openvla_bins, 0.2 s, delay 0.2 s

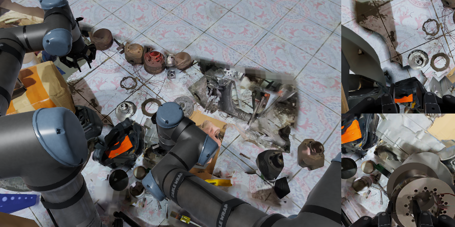R -2 146 986, 0 47 88, 96 -24 12, 35. L -343 -186 1032, 1 48 88, 91 -37 19, 38. Camera 1254, 0 -47 -89

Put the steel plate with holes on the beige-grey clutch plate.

128 128 127 128 128 128 0 128 128 128 128 128 128 110
